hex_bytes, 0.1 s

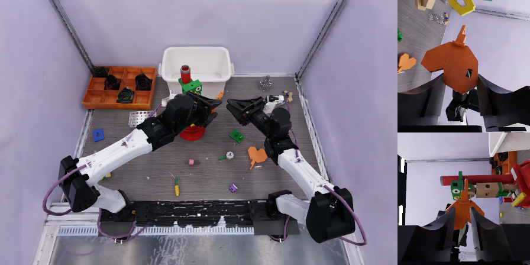R 123 664 500, -60 -1 80, -3 100 0, 26. L 60 641 464, 57 35 74, 19 -94 29, 50. Camera 968, 0 87 49, 100 0 0

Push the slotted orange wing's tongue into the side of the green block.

800800800800800800B1484A7FD7A885D798853970
